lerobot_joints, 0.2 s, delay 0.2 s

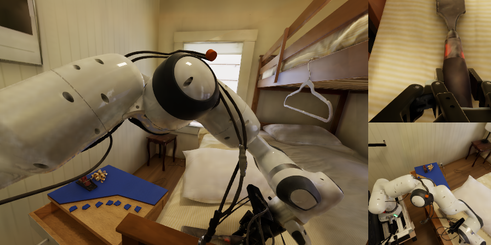R joints -18 59 -34 -83 47 94 9, 466 -322 36, -11 59 -80, 97 23 3, 34. Camera 15 -280 538, 90 37 -24, 39 -92 7
{"j1.pos": -17.9, "j2.pos": 58.5, "j3.pos": -34.2, "j4.pos": -83.2, "j5.pos": 47.5, "j6.pos": 94.4, "j7.pos": 8.9, "grip.pos": 38}

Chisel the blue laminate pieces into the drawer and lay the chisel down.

{"j1.pos": -13.5, "j2.pos": 47.3, "j3.pos": -38.8, "j4.pos": -88.6, "j5.pos": 43.3, "j6.pos": 88.6, "j7.pos": 11.3, "grip.pos": 0}
